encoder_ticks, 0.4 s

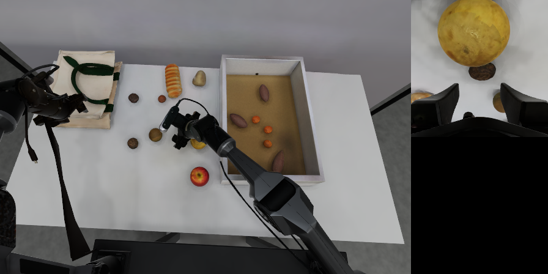R joints 38 161 -140 11 46 -30, 443 157 49, 29 42 -86, -90 43 -9, 60. L joints 19 112 -87 3 51 -17, 424 469 188, 28 11 -95, -58 81 -8, 56. Camera 160 47 758, 35 2 -94, 6 -100 0
2481,3884,452,2178,2569,1711,60,2266,3320,1057,2082,2626,1852,56

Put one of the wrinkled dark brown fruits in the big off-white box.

2479,3919,460,2194,2532,1693,61,2266,3320,1057,2082,2626,1852,57
